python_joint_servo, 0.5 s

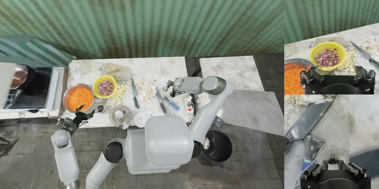R joints -122 -63 46 100 97 -29 -14, 429 -243 22, 0 0 -100, 85 -52 0, 21. L joints 136 -51 -111 -124 -55 31 49, 297 439 274, 76 -32 -57, -39 -92 -1, 88. Camera 37 47 1308, 31 0 -95, -5 -100 -1
right.servo_j([-2.132, -1.103, 0.799, 1.739, 1.690, -0.509, -0.237])
right.gripper.move(0.021)
left.servo_j([2.372, -0.890, -1.929, -2.157, -0.962, 0.538, 0.852])
left.gripper.move(0.088)

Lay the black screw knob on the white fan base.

right.servo_j([-1.918, -1.225, 0.779, 1.863, 1.642, -0.483, -0.369])
right.gripper.move(0.011)
